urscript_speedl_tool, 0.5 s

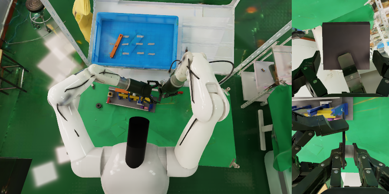R 108 1001 323, -20 98 -1, 95 19 -23, 18. L 105 1008 328, 85 51 -10, 29 -29 91, 88. Camera 1347, 1 95 30, 100 -1 0

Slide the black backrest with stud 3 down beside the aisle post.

speedl(in_tool([0.001, -0.001, 0.000, 0.00, 0.00, 0.00]), a=5) # right
rq_move(255) # right
speedl(in_tool([0.000, 0.000, -0.047, 0.00, 0.00, 0.00]), a=5) # left
rq_move(16) # left
